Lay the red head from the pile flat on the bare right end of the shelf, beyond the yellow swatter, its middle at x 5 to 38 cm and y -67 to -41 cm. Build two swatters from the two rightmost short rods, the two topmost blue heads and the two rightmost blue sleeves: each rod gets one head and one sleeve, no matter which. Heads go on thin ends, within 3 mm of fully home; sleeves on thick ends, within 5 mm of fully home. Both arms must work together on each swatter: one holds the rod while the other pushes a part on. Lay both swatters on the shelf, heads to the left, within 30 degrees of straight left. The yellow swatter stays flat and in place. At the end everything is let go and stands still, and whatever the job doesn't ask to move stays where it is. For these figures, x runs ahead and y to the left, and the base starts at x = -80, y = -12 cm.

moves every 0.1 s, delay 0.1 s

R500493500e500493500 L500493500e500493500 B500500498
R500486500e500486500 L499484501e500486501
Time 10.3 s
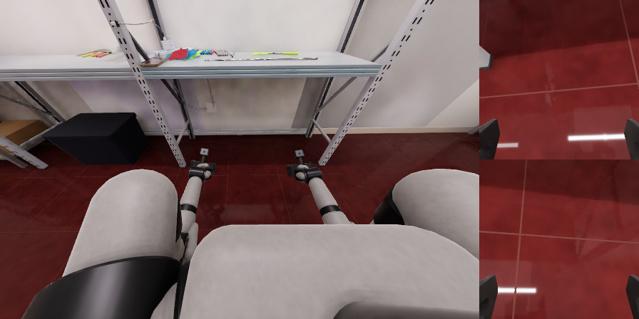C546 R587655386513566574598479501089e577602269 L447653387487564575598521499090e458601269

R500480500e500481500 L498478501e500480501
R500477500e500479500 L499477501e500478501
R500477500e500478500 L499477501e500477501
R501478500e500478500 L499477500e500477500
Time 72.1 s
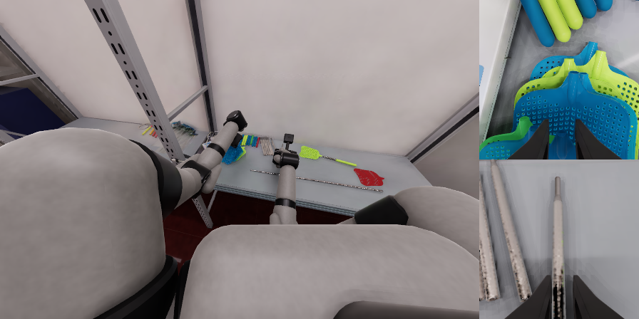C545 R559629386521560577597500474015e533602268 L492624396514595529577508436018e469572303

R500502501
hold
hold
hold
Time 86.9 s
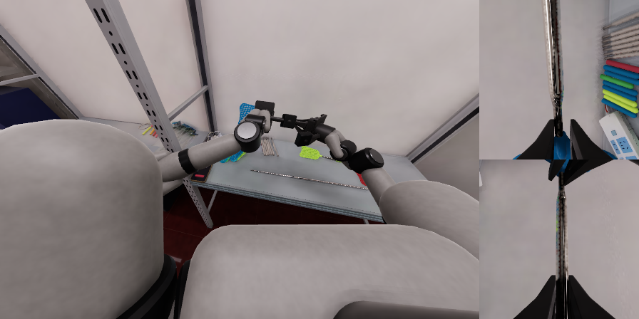C545 R551568370437507577501400510008e604590251 L526569377530551581483586452011e440562294

L501497499
hold
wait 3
L499498500500499501490
hold
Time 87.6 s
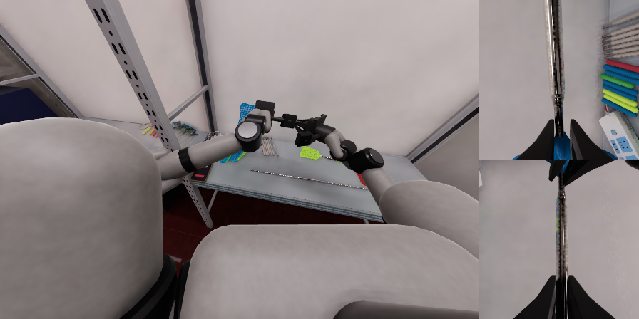C545 R551568370437507577501400510008e604590251 L526569377530551581484586452011e440561294

L501498499
L501498499
L501498499
hold
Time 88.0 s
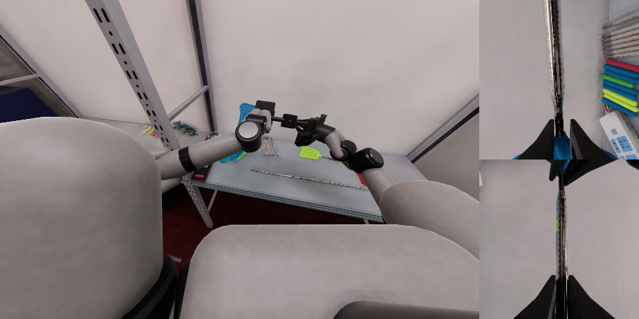C545 R551568370437507577501400510008e604590251 L527569377530551581483586452011e440561295

hold
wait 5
L501498500
L501498500500499501490
L501498500
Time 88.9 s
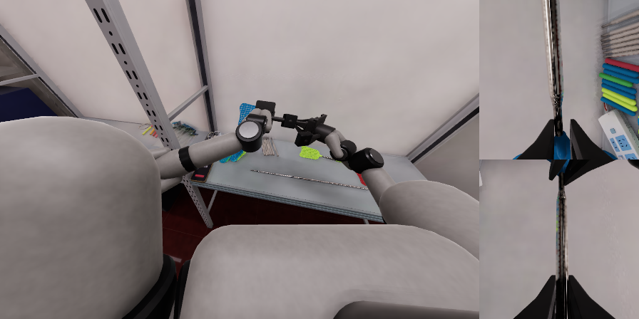C545 R551568370437507577501400510008e604590251 L527569377529551581483586451011e440560295

L501497501
L501498501
hold
hold
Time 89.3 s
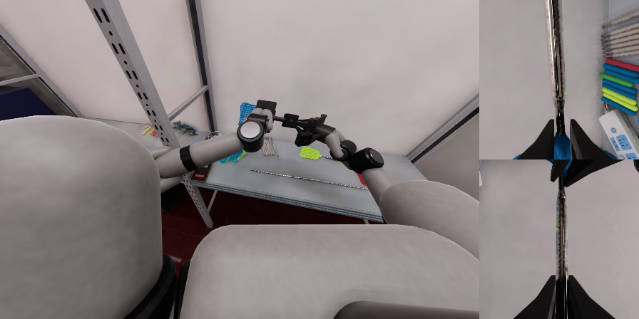C545 R551568370437507577501400510008e604590251 L527569377529551581483586452011e441560295

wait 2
L501499500
hold
L503499499500501499490
L504498498
L506500497
L507500497499502499490
L509499497500503499490
L508500497
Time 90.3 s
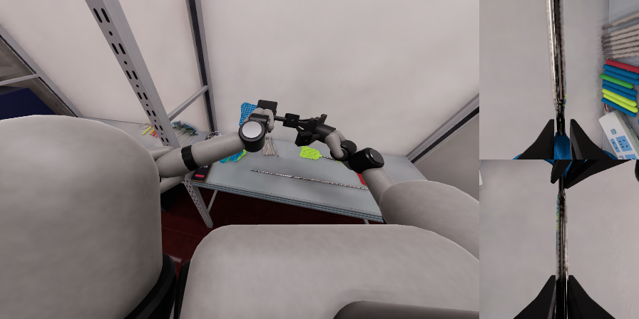C545 R551568370437507577501400510008e604590251 L528569377529552581483586451011e441560296

L508499497
L507499497
L506501496
L506501496
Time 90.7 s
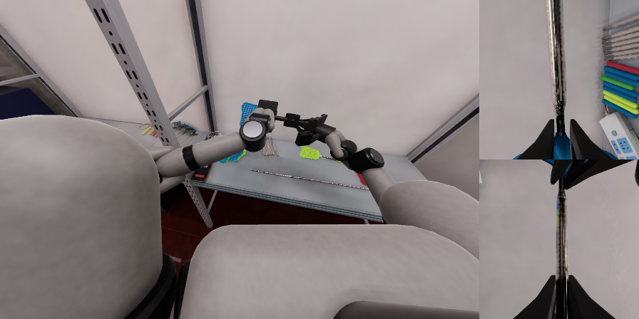C545 R552568370437507578502400510008e604590251 L529569377529551581483586451011e442560296

L506501496
L505500497
L504500497
L504499498
L504498498
L503499498
L503499498
L503499498
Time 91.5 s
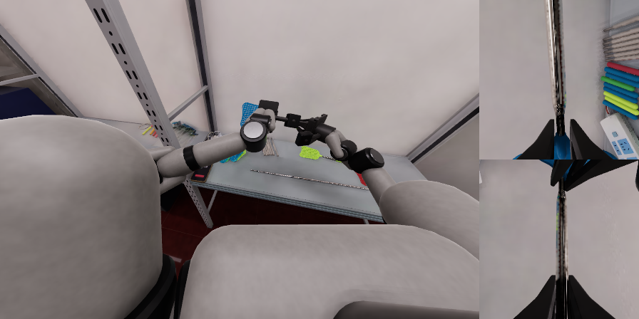C545 R552568370437507578502400510008e604590251 L529569377529551581483586452011e442560296

L502499499
L502499499
L502499499
L502499499
L502498499
L501498499
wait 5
L500500500499501499491
L501499500
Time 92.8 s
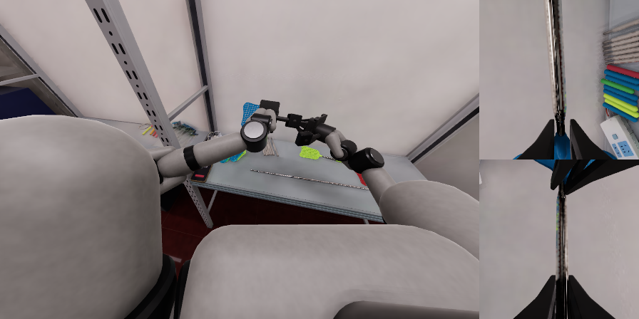C545 R551568370437507578501400510008e604590251 L530568377530551580482586452011e442560296

L502497500
L503497499
L503498499
L504498499500501499491
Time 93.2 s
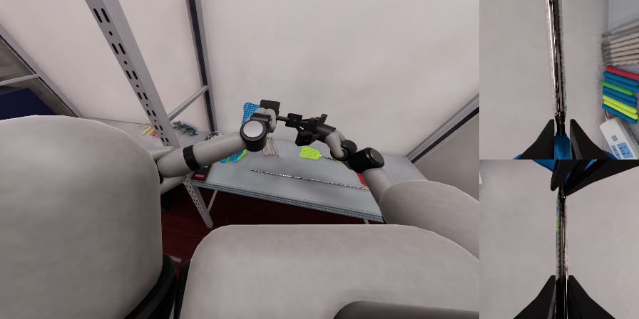C545 R551568370437507578501400510008e604590251 L530568377531552580482586452011e442560296

L503499499
L503498500
L503497500
L502497500
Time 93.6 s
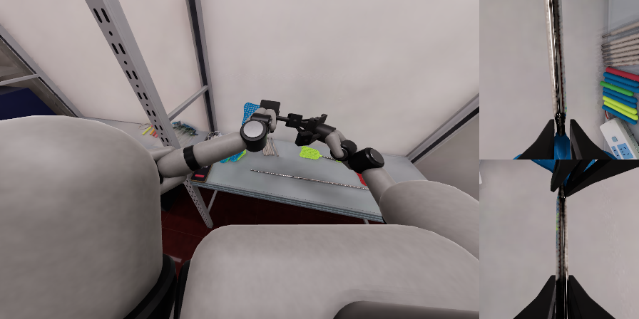C545 R551568370437507578501400510008e604590251 L531568376531552580482586452011e442561296

L502497500
L502497500
L502497500
L502497500
L502497500
L502497500
L502497500
L502497500
L502497500
L503497499
L503497499
L504497499
L505497499
L505497499
L505498498501501499491
L505498498
L505497498
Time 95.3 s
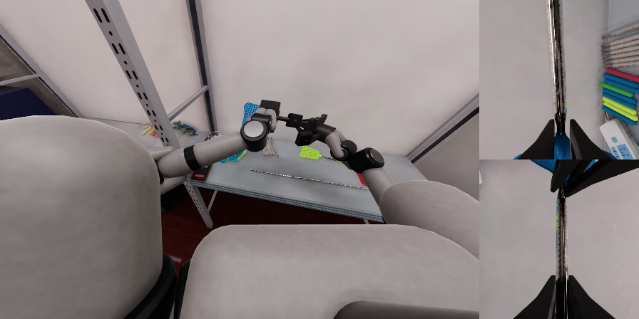C545 R552568370437507578501400510008e604590251 L531569377531551580483586452011e443561296

L505497498
L505497498
L505497498
L505497498
L505497498
L505497498
L505497498
L505497498
L505497498
L505497498
L505497498
L504497498500502499504
L504497498
L504497498500501499514
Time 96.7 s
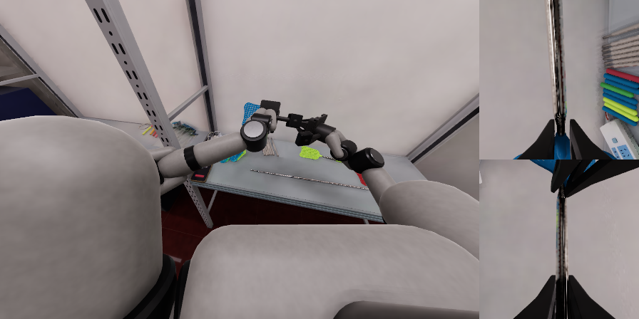C545 R552568370437507578501400510008e604590251 L531568376532551580483586452010e443561296

L501498500
R501499501 L499499502500503498507
R505500503 L492500506499504497500
R505499502 L493502504497509493500
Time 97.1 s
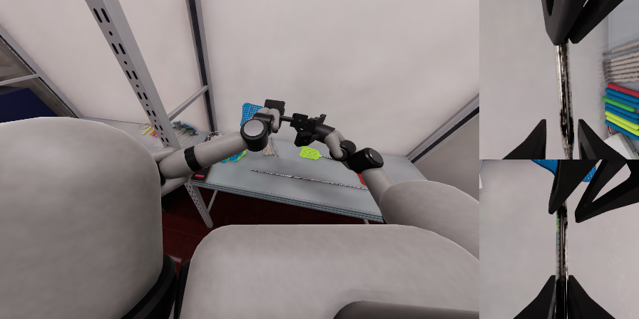C545 R550567369436506577501400509008e603590251 L535567374540550577482586453022e442563295

R503499502 L497503503497514490500
R502499501 L497505503496516488500
L499505502495518488500
L500505503496518488500e494506493
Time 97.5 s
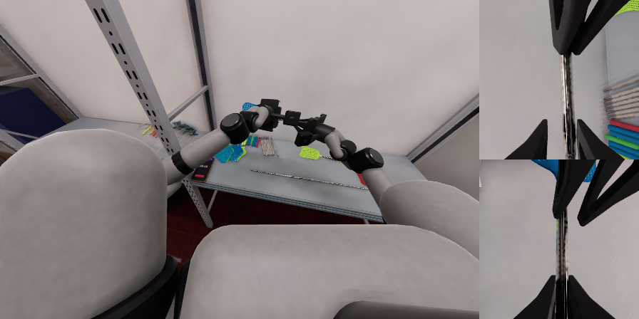C545 R550567369436506577501400509008e604590251 L538566373565545561484587453021e438569290

L498506505496516489500e498503497
L497506505496514491500
L497504506496512492500
L499502504497508494500
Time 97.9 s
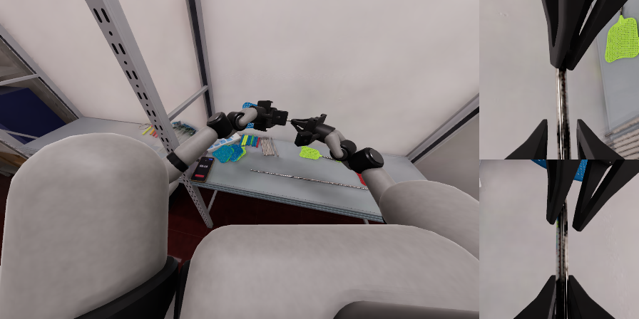C545 R550567369436506577501400509008e604590251 L540567372585535539485587453021e438571289

L498502505498504496500
L496503505
L495503506
L494503505
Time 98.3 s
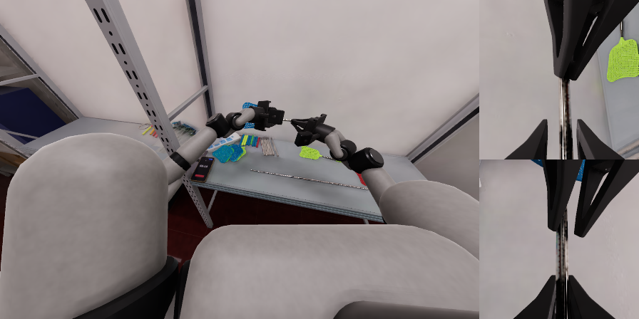C545 R550567369436506577501400509008e604590251 L541566372590530532487587453021e440572290

L495503505
L494503505
L494503505
L495503504
L497502503
L498501502
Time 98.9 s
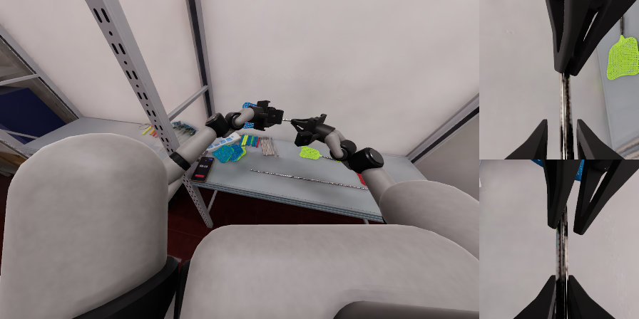C545 R550567369436506577501400509008e603590251 L540567373590531532487587452021e440572290

hold
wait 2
L501500500500502499500
L503500499499504498500
L504499498499504497500
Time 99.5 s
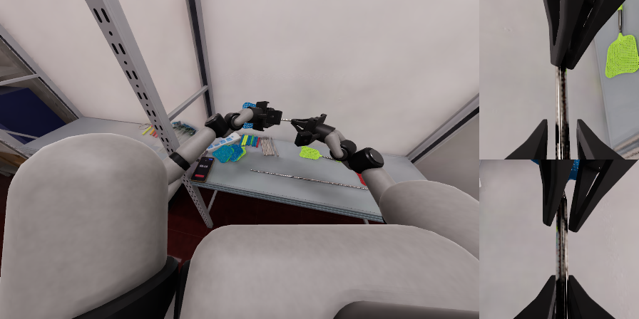C545 R550567369436506577501400509008e604590251 L540568374590531531487587452021e440572290

L507496496500505497500
L505496498500503498480
L503497499500501499480
L502497498500501499493
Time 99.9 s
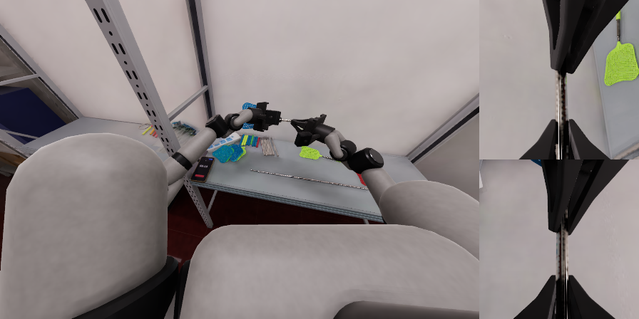C545 R550568369436507577501400509008e603590251 L541568373592529528487587452009e442573291

L502497499500501499493
L502497498500501500493
L502498498
L502497499
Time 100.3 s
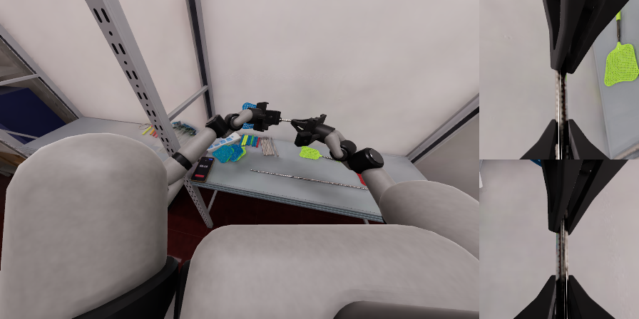C545 R550568369436507577501400509008e603590251 L541568373592529527488586451009e442573291

L501498499
L502499498
L501499499
hold
L501499499
L501499498
hold
hold
hold
hold
R500498501500500500508
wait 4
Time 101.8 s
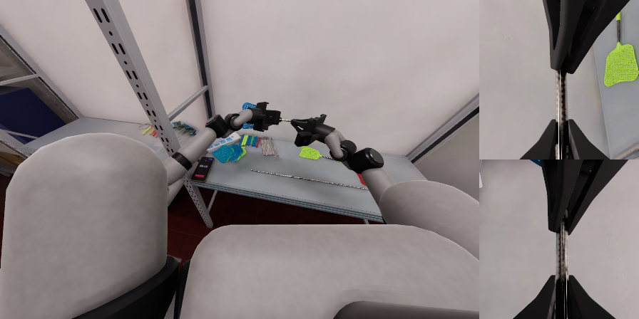C545 R550567369436507577501400509008e604590251 L541568373592529527488586451009e442573291

R501499499500500500514
R502499498500500500512
R508499491500500500516
R513500484500500500509 L498496503
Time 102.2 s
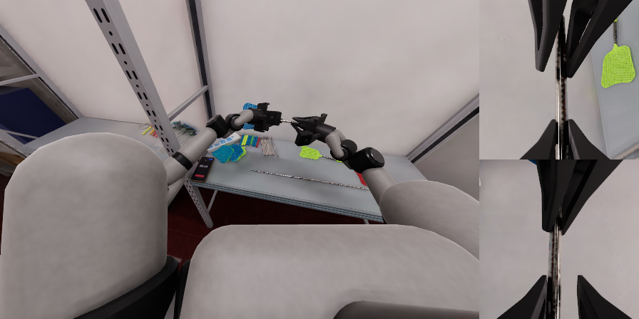C545 R552567369437506578501400509022e604590250 L541569372592529526486586451009e442573291

R517503473499499500506 L498497503
R518506465498497500500 L498497503
R521509467496499501500 L499497502
R520513471493501502500 L499497502
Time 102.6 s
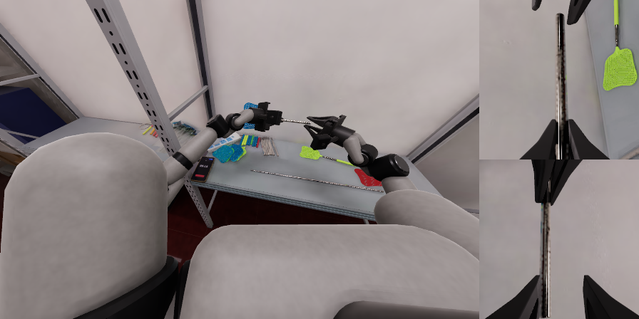C545 R562563361438503579503400506029e604591242 L542568372592528526487586451009e442573291

R518519482488504506500 L499492502
R518523492484507510500 L499488501
R517527503480511514500 L499483501
R517527510478513516500 L500478500
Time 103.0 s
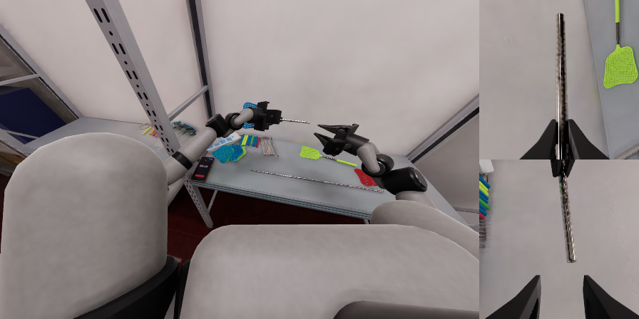C545 R571569356445510583515403521029e601593233 L541567373592529526487586450009e442572292

R514528512477512517500 L500473500
R513528511477512517500 L500474500
R513524512478513516500 L500475501
R512522512478512516500 L500474500
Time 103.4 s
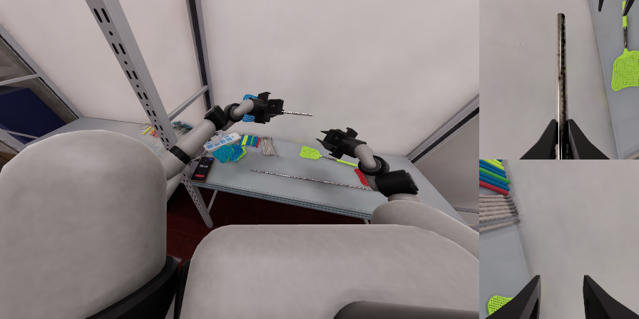C545 R579580362460526588543421543029e598595234 L541559373592529526487586450009e441570293

R511522513479512517500 L502476498
R511522513479513517500 L505479496501499500493
R505522513482515516500 L510486493501497500493
R501520514485517515500 L514490490501496500493
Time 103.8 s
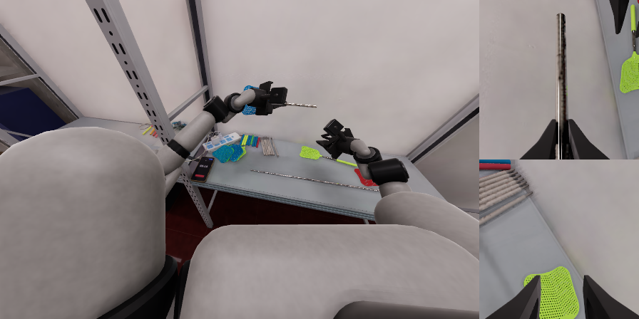C545 R585589368470544585569449551029e597596242 L542551372592529528488586450009e441567294

R495520514489521514500 L519497486501495500493
R493518515492525512500 L520499486501494499493
R488518515493526511500 L521500484502494499493
R488518515493527511500e458511537 L521500485502493499493
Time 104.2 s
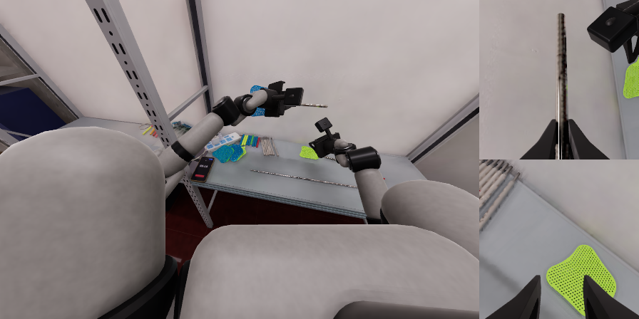C545 R582598373488554583591472531029e590599254 L549550367589529536491587451009e442568294

R488517516493527512500 L522500484501494499493
R486517516493527512500 L522499484501494499493
R483518516493527512500 L520498486501494499493
R482519515493526513500 L519497486501495498493
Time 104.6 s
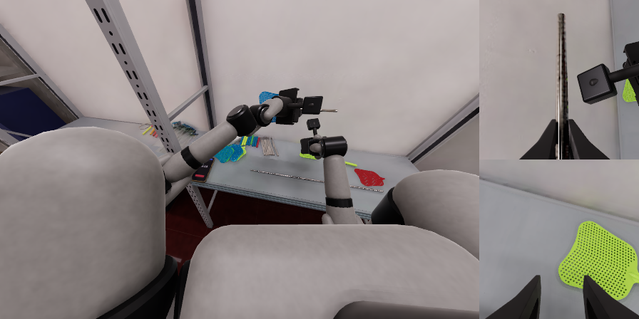C545 R580606379513563576599486494029e569602269 L557553362585529545496587451009e445570294

R483518514494524513505 L513495491501497498493
R484516512495522511505 L510495493501498499493
R490511509497516508500 L505495497
R491506507498510506500e462479514 L504494496
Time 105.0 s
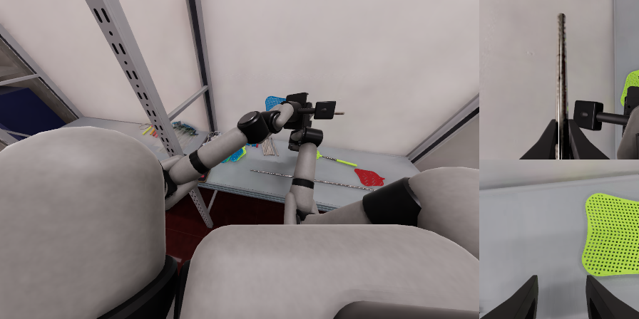C545 R574614385527573563593498463033e543597281 L562554359583529549499587451009e448571295

R498503503500506502500e476487507 L501494499e498492502
R495501503501501503500 L501494499e498493502
R497502501 L501497499
R497503501
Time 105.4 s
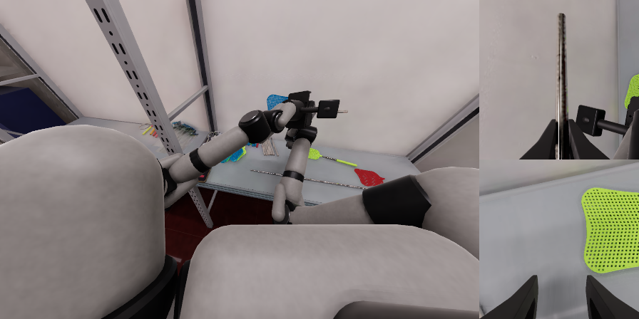C545 R575614385532574559589498455033e534593285 L562552358583527549500588452009e448570296

R497503501
R498503501
R498503500
L500498500
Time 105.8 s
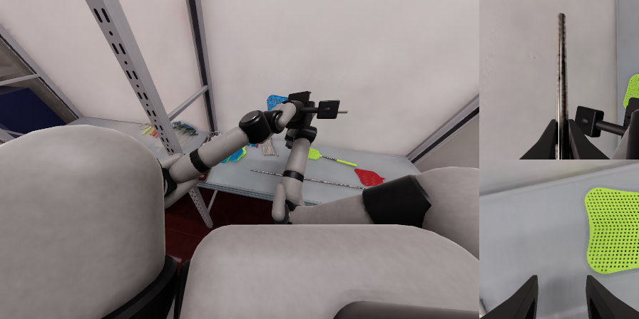C545 R574614386531574560589499455033e534593285 L562553358583527549499588452009e448570296

L500498501
L500498500
L500498500
hold
hold
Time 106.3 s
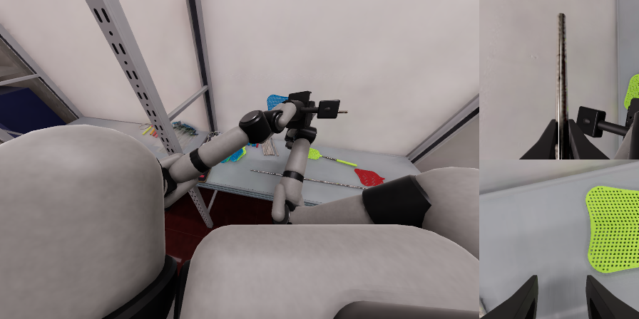C545 R574614386530574560590499456033e534593285 L562552358583527549499588452009e448569296

hold
B501502505
B503503511
B504503516
B505504518
B506504519
B506504519
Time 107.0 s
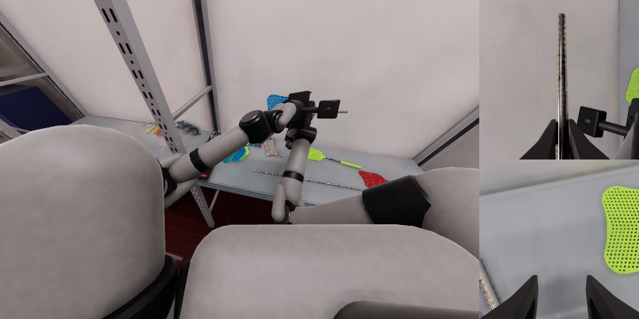C546 R574618388530574560590499456033e535596287 L563555360583527549499588452009e448573298

B506504518
R500498500 B506504518
B506504518
B506504519
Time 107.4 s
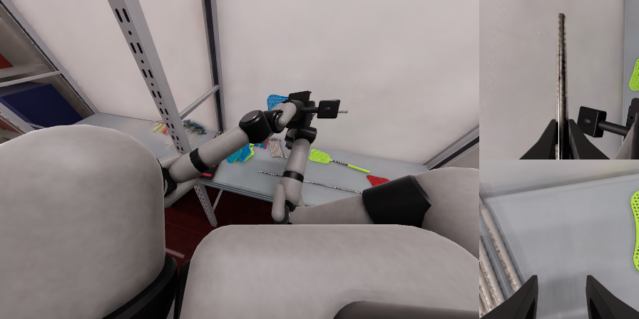C546 R574618388530574560590499455033e535596287 L563555360583527549499588452009e448573298

B506504519
B506504519
B506504519
B506504518
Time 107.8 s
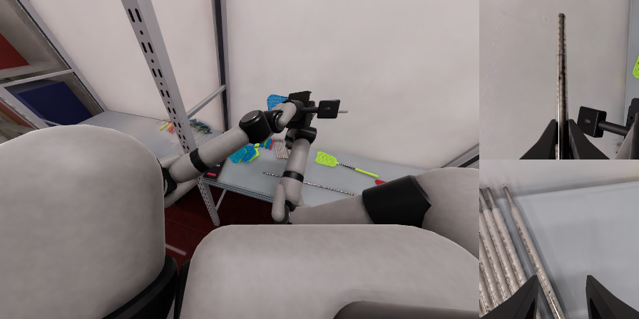C546 R575618387530574559589499455033e535596286 L563555360583527549499588452009e449573298

B506503518
B506503518
B506504519
B506504519
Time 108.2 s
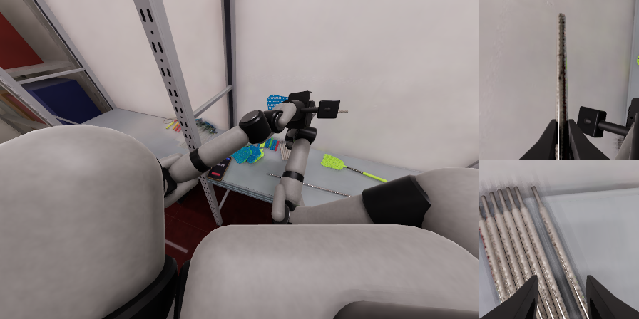C546 R572617385530574560589499455033e532595284 L561555357583527549499588452009e446572295

B506504519
B506504519
B506504518
B506504518
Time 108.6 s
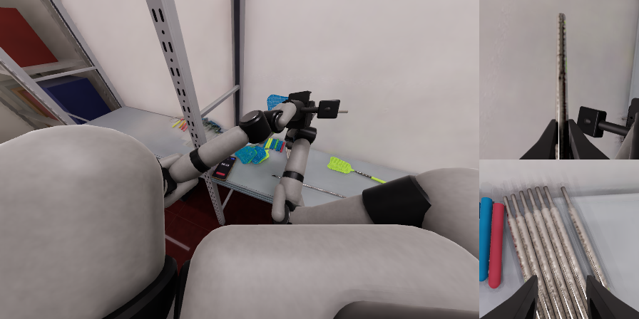C546 R572617385530574560589499455033e532595284 L561555357583527549499588452009e446572295

B505504518
B505503519
B506503519
B506503519
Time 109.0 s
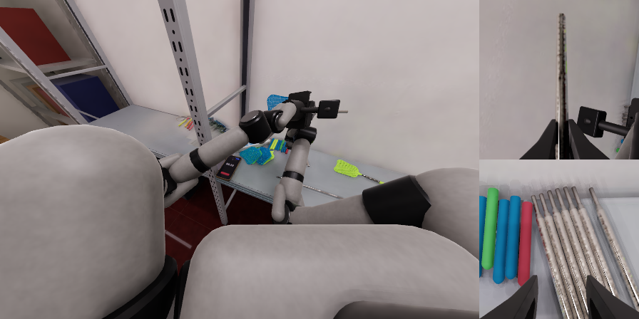C545 R574614387529574560590500457033e535592285 L563552359582527550500588452009e449569295

B506504519
B506504518
B505503513
B503502507
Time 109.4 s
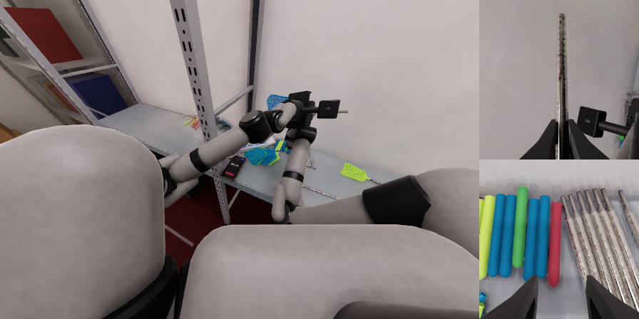C545 R573615384530574560589500455033e533593283 L562552357583527549499588452009e447570295

hold
hold
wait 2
R501502505500500500495
R502506509501501500495
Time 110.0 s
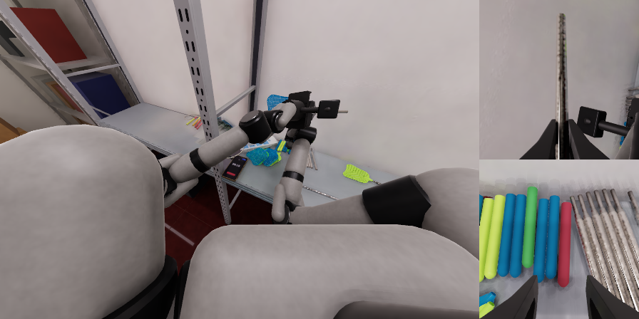C545 R574615384530575559589499455032e534593284 L562552357583527549499588452009e447570295

R505512519501502500482
R505512527501503500486
R505510526501502499488e495478520
R504506524e497479518
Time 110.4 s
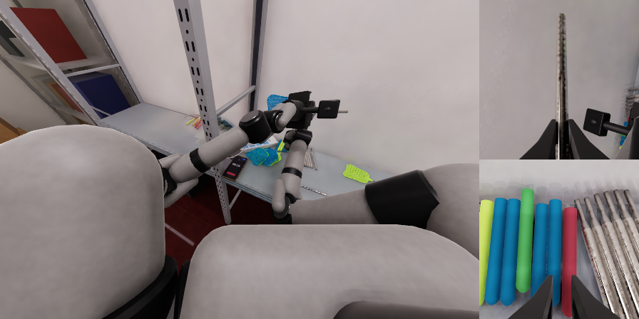C545 R576624391531575558588500453011e534589288 L562552357583527549499588452009e447570295

R502502516
R502499509
R502497505
R503494505
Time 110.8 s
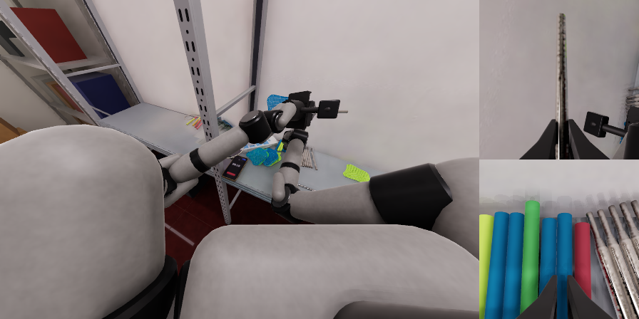C545 R576627395531575558588500453007e533585292 L562552357583527549499588452009e447570295

R501495503
R502495502
R502494502
R502495502
R501495502
